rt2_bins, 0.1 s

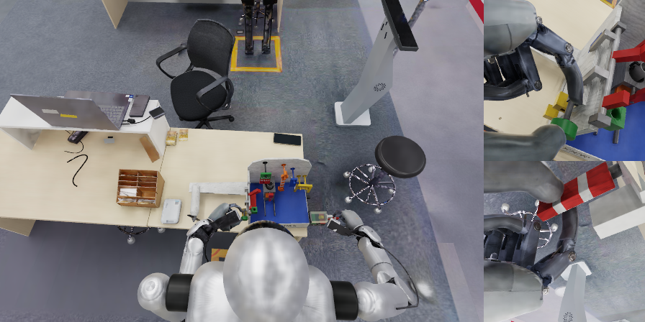R 362 -374 43, 7 46 -88, 99 5 11, 7, tips 41 133 93, 40 145 114, 15 109 55, -1 115 59, -24 114 57. L 300 73 246, -1 -83 -56, -100 3 -3, 26, tips 41 -121 90, 44 -144 128, 17 -105 64, 1 -110 63, -23 -110 63. Camera -19 39 1316, 47 3 -88, 4 -100 -1

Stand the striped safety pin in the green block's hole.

0 128 124 128 127 128 128 255 128 128 128 128 128 128 128 128 128 128 128 128 128 128 128 128 128 128 128 128 128 171 128 128 128 128 128 128 128 128 128 128 128 128 128 128 128
